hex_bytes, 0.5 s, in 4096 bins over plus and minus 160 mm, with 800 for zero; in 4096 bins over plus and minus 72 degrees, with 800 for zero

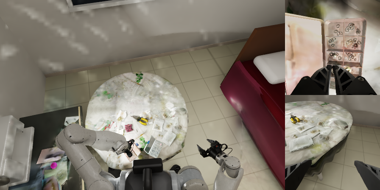R 397 1186 368, -38 57 73, 89 0 46, 82. L -115 1291 369, 16 98 13, -79 20 -58, 2. Camera 1309, -1 84 54, 100 1 0

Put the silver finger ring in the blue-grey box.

80080080080080080000085C6B75B57FE80E87EFFF
